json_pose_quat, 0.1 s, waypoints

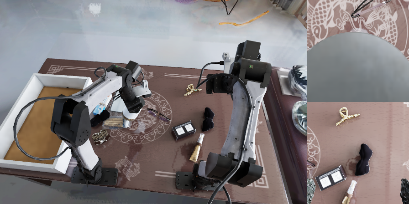R 281 -277 313, 49 -1 -87, -1 -100 0, 94. L 306 79 124, 8 -13 -99, -87 -50 -1, 76. Camera -158 -44 858, 55 3 -83, 5 -100 -1
{"right": {"position": [0.281, -0.277, 0.313], "rotation": [0.004, 0.967, -0.007, 0.253], "gripper": 0.094}, "left": {"position": [0.306, 0.079, 0.124], "rotation": [0.036, 0.862, -0.501, 0.069], "gripper": 0.076}}

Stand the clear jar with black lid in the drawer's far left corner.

{"left": {"position": [0.314, 0.129, 0.184], "rotation": [0.045, 0.892, -0.440, 0.096], "gripper": 0.035}}
